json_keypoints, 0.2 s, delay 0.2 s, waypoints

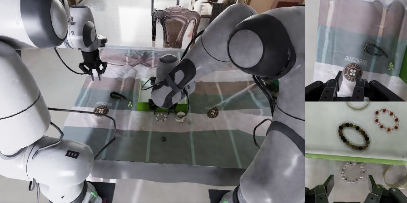R 439 -2 48, 8 2 -100, 8 -100 -1, 69. L 539 345 179, 0 0 -100, 16 -99 0, 30. Camera -214 24 800, 70 2 -72, 6 -100 2
{"right": {"points": [429.1, -4.3, 167.8, 434.9, 42.2, 48.7, 442.2, -46.7, 47.8]}, "left": {"points": [538.8, 344.6, 298.9, 542.6, 320.3, 178.9, 534.4, 369.4, 179.0]}}

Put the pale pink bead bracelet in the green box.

{"right": {"points": [425.4, -3.6, 153.7, 433.1, 40.8, 33.9, 437.9, -48.2, 34.4]}, "left": {"points": [538.4, 345.0, 298.8, 542.3, 319.8, 178.9, 533.9, 369.2, 178.7]}}
